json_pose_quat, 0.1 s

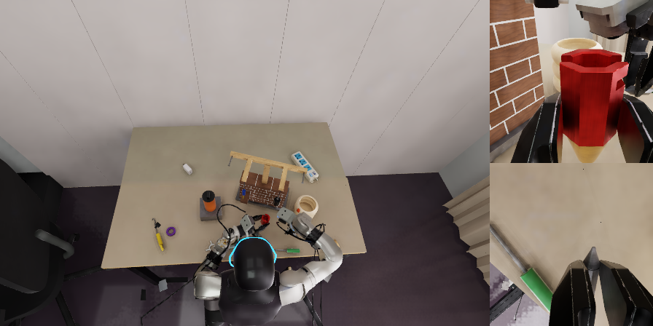R 268 -182 81, 10 13 -99, 81 -59 1, 12. L 290 -67 125, 44 -90 0, -90 -44 0, 34. Camera -128 33 1189, 56 0 -83, 4 -100 3
{"right": {"position": [0.268, -0.182, 0.081], "rotation": [0.033, -0.888, -0.452, -0.075], "gripper": 0.012}, "left": {"position": [0.290, -0.067, 0.125], "rotation": [0.372, 0.602, -0.374, 0.600], "gripper": 0.034}}

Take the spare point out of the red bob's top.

{"right": {"position": [0.280, -0.189, 0.054], "rotation": [-0.019, -0.892, -0.451, 0.015], "gripper": 0.000}, "left": {"rotation": [0.371, 0.602, -0.374, 0.600], "gripper": 0.000}}
